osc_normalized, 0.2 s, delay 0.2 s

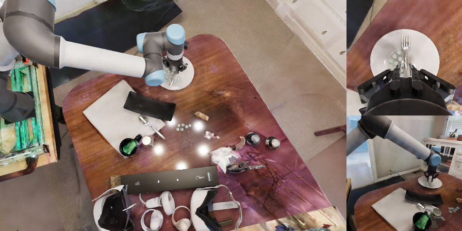R 793 -9 46, -1 0 -100, 82 -57 -1, 25. Camera 637 -489 948, 8 26 -96, 96 -29 0

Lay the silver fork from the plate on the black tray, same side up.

[0.001, 0.000, -0.006, 0.000, 0.000, 0.000, 0.41]
